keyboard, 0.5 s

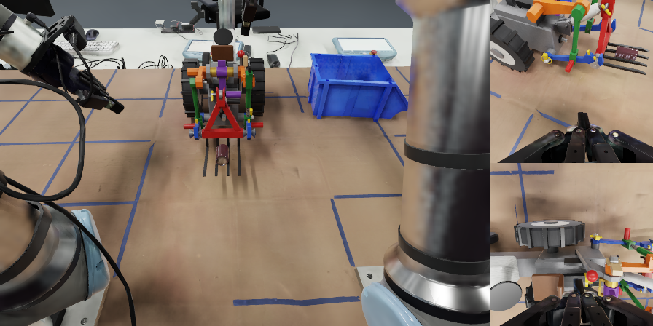R 5 268 766, -13 99 -1, 4 0 -100, 0. L -276 351 529, 56 80 23, 42 -3 -91, 0. Camera 562, 1 70 71, 100 -1 0

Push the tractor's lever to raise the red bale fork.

R> d4 r12 w1 x1 L> x1
